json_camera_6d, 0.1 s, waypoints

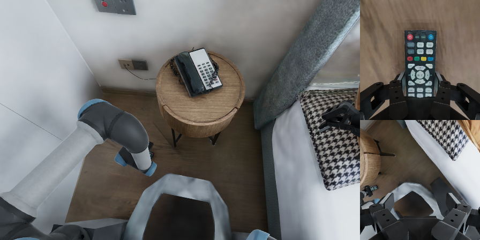R 367 50 453, 0 40 91, 70 66 -29, 85. L -252 211 1341, 0 42 91, -43 82 -38, 45. Camera 1343, 0 -41 -91
{"right": {"position": [0.367, 0.050, 0.453], "rotation": [0.717, -0.638, 0.279, 0.697, 0.656, -0.292], "gripper": 0.085}, "left": {"position": [-0.252, 0.211, 1.341], "rotation": [0.901, 0.396, -0.179, -0.434, 0.818, -0.378], "gripper": 0.045}}

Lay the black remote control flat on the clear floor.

{"right": {"position": [0.367, 0.050, 0.453], "rotation": [0.717, -0.638, 0.280, 0.697, 0.656, -0.292], "gripper": 0.085}, "left": {"position": [-0.252, 0.213, 1.345], "rotation": [0.901, 0.396, -0.179, -0.434, 0.817, -0.379], "gripper": 0.005}}
